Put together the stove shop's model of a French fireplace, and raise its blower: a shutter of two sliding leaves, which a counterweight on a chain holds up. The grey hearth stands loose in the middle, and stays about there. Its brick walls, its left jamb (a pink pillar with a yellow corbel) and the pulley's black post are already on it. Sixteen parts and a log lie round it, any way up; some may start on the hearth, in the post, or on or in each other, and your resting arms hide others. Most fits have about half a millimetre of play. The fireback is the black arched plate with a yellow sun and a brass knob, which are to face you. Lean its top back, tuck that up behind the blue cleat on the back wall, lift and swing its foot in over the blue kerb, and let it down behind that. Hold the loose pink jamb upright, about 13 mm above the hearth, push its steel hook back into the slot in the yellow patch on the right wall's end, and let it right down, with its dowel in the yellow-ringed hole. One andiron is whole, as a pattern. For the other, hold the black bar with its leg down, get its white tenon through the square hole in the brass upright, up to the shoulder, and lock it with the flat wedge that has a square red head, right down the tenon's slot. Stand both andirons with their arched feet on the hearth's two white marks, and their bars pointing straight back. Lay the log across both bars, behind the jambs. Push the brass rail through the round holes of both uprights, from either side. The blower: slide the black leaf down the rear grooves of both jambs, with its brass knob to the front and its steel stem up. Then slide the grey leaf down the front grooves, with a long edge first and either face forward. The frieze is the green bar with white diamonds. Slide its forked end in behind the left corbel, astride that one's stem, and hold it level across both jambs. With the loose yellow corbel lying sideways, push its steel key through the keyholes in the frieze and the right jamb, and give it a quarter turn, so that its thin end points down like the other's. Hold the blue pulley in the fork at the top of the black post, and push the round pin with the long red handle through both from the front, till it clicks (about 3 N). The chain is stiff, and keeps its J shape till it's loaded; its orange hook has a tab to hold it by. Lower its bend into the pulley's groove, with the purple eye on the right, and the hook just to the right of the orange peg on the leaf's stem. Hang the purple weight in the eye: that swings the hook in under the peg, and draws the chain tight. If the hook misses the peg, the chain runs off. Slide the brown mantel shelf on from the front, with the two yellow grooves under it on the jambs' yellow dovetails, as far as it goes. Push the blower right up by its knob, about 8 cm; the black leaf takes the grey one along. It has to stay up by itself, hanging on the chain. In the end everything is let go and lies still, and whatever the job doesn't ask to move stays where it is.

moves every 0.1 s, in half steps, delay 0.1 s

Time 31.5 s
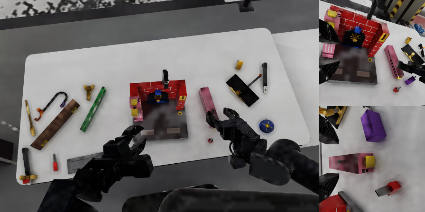C569 R556717330482569571402497478055e627634236 L484684298539568562526557422031e412629188

R493504504 L478484480492484471500
L470486480493482469500
L468488478491484471500
L464490479491482471500
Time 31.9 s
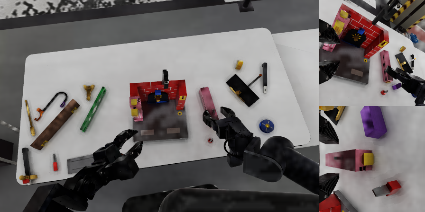C569 R555718331484569571403500477055e624637238 L481681294547563563545544422031e412625179

L462490477491482471500
L459496472489482471500
L457498473491482471500
L455500473490482473500
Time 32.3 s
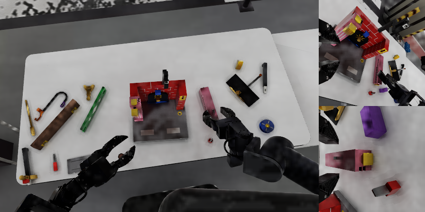C569 R555718331484569571403500477055e624637238 L474679289552556564562526426031e416620169

L459502474492484475500
L468502480494488482500
L474504481495492486500
L480500487497494489500
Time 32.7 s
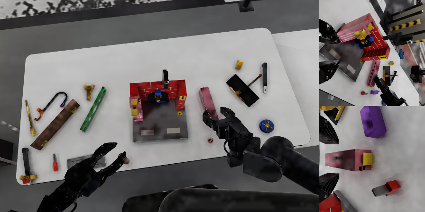C569 R555718331484569571403500477055e624637238 L468679284555550567572511432031e421617161

L482502489496494491500
L486500490498494491500
L488500491498496493500
L488500491498496493500
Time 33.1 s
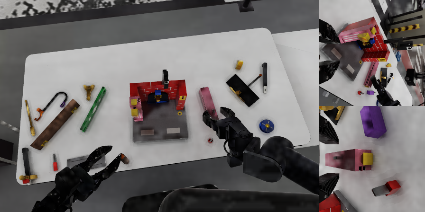C569 R555718331483569571403500477055e624637238 L465679281555548568576505435031e423616158

L487498493498496491500
L491500494499498494500
L494500499
hold
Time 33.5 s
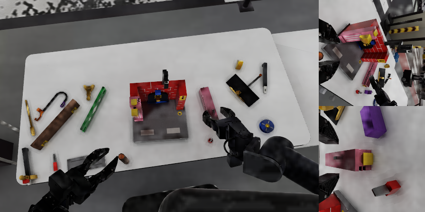C569 R555718331483569571403500477055e624637238 L463679280556547568577500436031e424616157

hold
hold
R495514511
R493526519
R493528521
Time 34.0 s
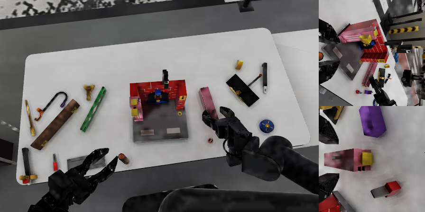C569 R554720332484569571403500477055e623638239 L462679280556546568577500436031e424616157

R497516514
R497512512
R495514511
R496514509
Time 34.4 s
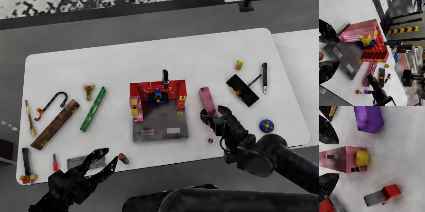C569 R553724335484569570403500477055e620640240 L462679280556546568577500436031e424616157

R498512510
R498506508
R498506508
R498510508
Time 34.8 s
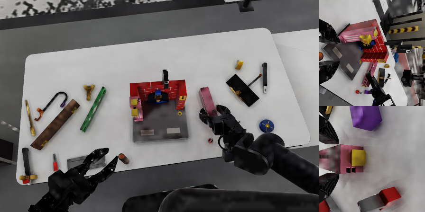C569 R553727337484569570403500477055e618641241 L462679280556546568577500436031e424616157

R499512506
R499506504501500502460
R498500501501500502460
R500500500500500500460
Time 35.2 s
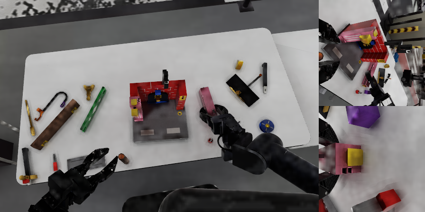C569 R553728338483569571403500477041e617642241 L462679280556546568577500436031e424616157

R500500498500500500466
R500500498500500500465
R500500498500500500465
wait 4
R500482500
R502466500
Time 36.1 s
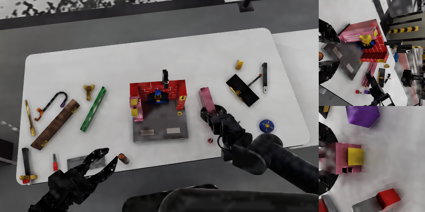C569 R553728337483569571403500477036e617641241 L462679280556546568577500436031e424616157

R497440503495502505490
R497424505487504509490
R495440511494502507490
R497458512494502507490 L528494513505498503505
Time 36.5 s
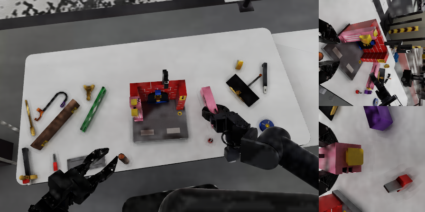C569 R552718336482573566402495479036e622638242 L462679280556546568577500436031e424616157

R496470499483504510490 L554488523513498507505
R499460506483504512490 L573482528517500506500
R500458510485504513490 L571482529517500506500
R499466506483504512490 L571480529517498506500
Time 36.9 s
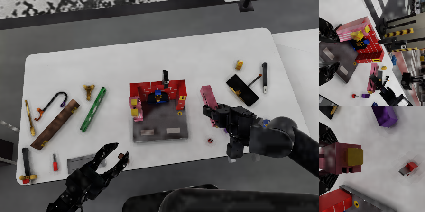C569 R551713334478579556403485482036e624636245 L472678285553543573578511438036e427620158

R497468505483504512490 L571482529516498504500
R498466508483506510490 L573482528518500502500
R499468506483506510490 L571482531520500503500
R497468503483504512490 L571486529518500502500
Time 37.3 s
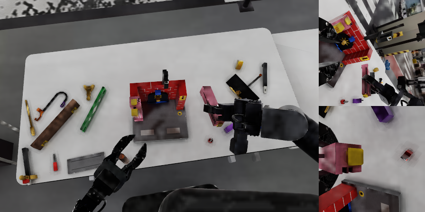C569 R550708332472585545404475488036e625634248 L485674291550536579578522441036e431627161

R499468504483504512490 L571486529520500501507
R499466504483506512490 L571484529523498499507
R495466503481506512490 L569486529520498501506
R496462501481504510490 L569486529521500499506
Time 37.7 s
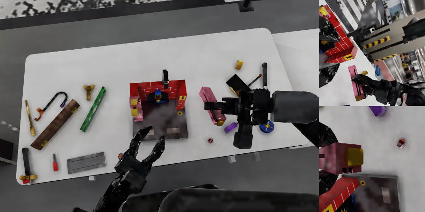C569 R549703330466588532406465495036e625632252 L499671297548524584578532446041e438635166

R493458502483504512490 L569482531523500499505
R493456502483506512490 L567486529523498499500
R494456501483506512490 L570484525523498497500
R492452498483504512490 L571488521523500499500
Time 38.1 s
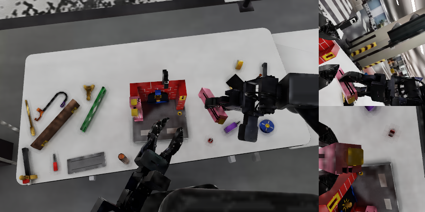C569 R547696328459589520410457504036e625631256 L512668303547509588579541454046e446642172

R494452499481504512490 L569486521523500499500
R492448500481504512490 L570488517523498499500
R490448498483504512490 L573490512523498499500
R490452498485504511490 L570492507519500498500e516522553
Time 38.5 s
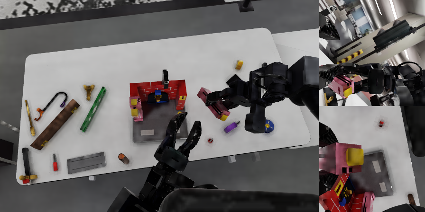C569 R545686326452587508414451513036e625629260 L526664307546494589579548463046e454648180

R494470501490504506490 L546496505513500499500e496516544
R493474502490502506490 L539498501512500501500
R494472499490502506490 L537498499512500501500
R495472503492502506490 L539496501510500500500
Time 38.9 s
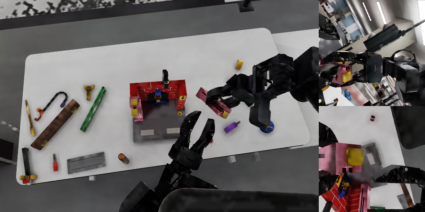C569 R544680324448585501417449520036e626627262 L536663308545484588580552469046e456651188

R496476501495502505490 L530496503508500500500e496508534
R495480503495502505490 L524496502506500499500e488508534
R496482501495502503490 L521498499506502501500
R497484503497502503490 L519498498504500499500
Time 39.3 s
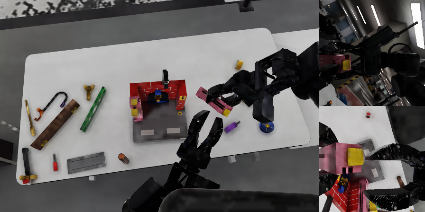C569 R543677324445584497418447523036e626626263 L541662308544479587580553472046e457652193

R496484501497500503490 L516498500504500499500
R496484501497500503490 L516496500506500499500e493504527
R497486503497502503490 L514496501e489504530
R497490503 L513498499
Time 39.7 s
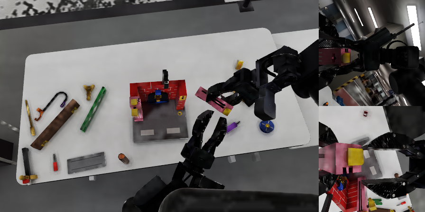C569 R543674323444583495419447525036e626626264 L544662308543476587581553474046e458653196

R499494504 L505500497
R499494504
R499494504
R499494504
R500496502
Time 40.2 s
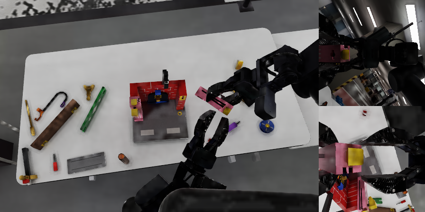C569 R543674323443582495420446526036e626626264 L545662308544476586580554474046e457653198

R500496502
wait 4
L507496512
L513492522
L517488523
L514492518e496502532
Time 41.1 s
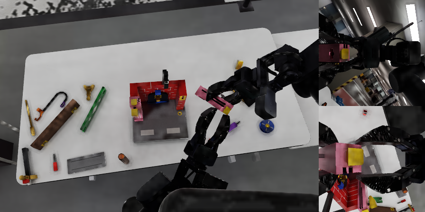C569 R542673324443582495420446526036e626626264 L546661311544476587580554474046e458654200

L511496515e490502535
L510494509
L509496506
L508496510
